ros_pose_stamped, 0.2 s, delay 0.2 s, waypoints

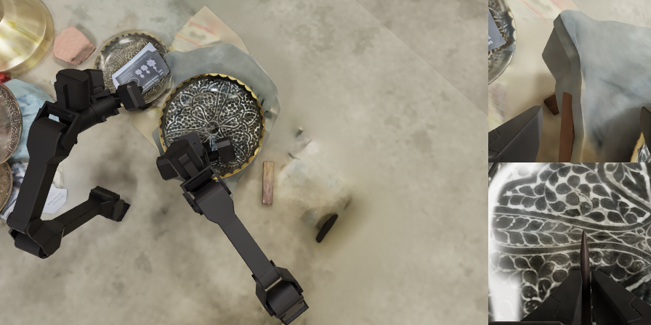R 262 124 269, 52 50 -69, 70 -71 1, 4. L 299 316 332, 77 -7 -63, 36 -78 52, 52. Camera 113 -98 1113, 19 10 -98, 46 -89 0
right_pose: {position: {x: 0.2618, y: 0.1241, z: 0.2687}, orientation: {x: -0.850, y: -0.351, z: -0.365, w: 0.146}}
right_gripper: {position: 0.0039}
left_pose: {position: {x: 0.2987, y: 0.3161, z: 0.3321}, orientation: {x: 0.857, y: 0.287, z: 0.393, w: 0.171}}
left_gripper: {position: 0.0520}

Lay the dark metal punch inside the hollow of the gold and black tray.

right_pose: {position: {x: 0.2618, y: 0.1242, z: 0.2615}, orientation: {x: -0.853, y: -0.342, z: -0.367, w: 0.147}}
right_gripper: {position: 0.0000}
left_pose: {position: {x: 0.2987, y: 0.3159, z: 0.3324}, orientation: {x: 0.858, y: 0.285, z: 0.390, w: 0.174}}
left_gripper: {position: 0.0530}
